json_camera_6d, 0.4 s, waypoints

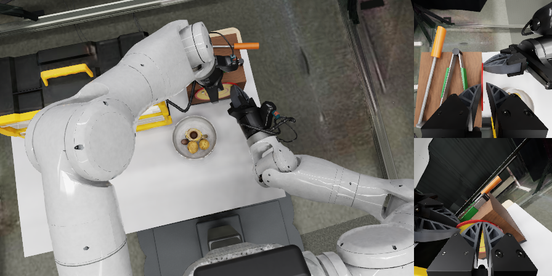R 76 -135 941, -37 -85 37, 68 2 73, 0. L 32 -145 906, 29 13 95, 19 96 -19, 18. Camera 1025, 0 -20 -98
{"right": {"position": [0.076, -0.135, 0.941], "rotation": [0.629, -0.519, -0.578, 0.684, 0.018, 0.729], "gripper": 0.000}, "left": {"position": [0.032, -0.145, 0.906], "rotation": [0.938, -0.233, -0.257, 0.187, 0.964, -0.192], "gripper": 0.018}}

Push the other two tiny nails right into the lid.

{"right": {"position": [0.069, -0.093, 0.935], "rotation": [0.611, -0.547, -0.572, 0.690, 0.014, 0.724], "gripper": 0.017}, "left": {"position": [0.020, -0.147, 0.881], "rotation": [0.940, -0.235, -0.249, 0.191, 0.963, -0.188], "gripper": 0.018}}
